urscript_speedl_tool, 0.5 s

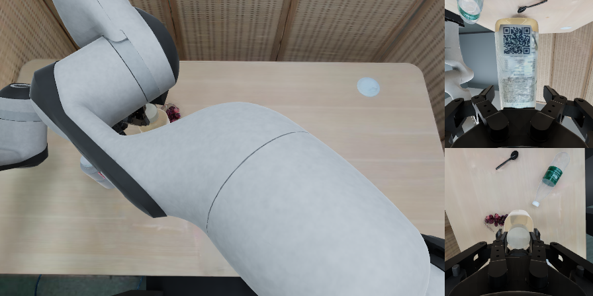R -164 586 305, 1 100 -1, -20 -1 -98, 35. L -175 663 309, 98 -2 -18, 18 -1 98, 83. Camera 894, 0 94 35, 100 0 0

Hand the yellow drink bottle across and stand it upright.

speedl(in_tool([-0.002, 0.000, -0.002, 0.00, 0.00, 0.00]), a=5) # right
rq_move(254) # right
speedl(in_tool([0.000, -0.001, -0.001, 0.00, 0.00, 0.00]), a=5) # left
rq_move(0) # left
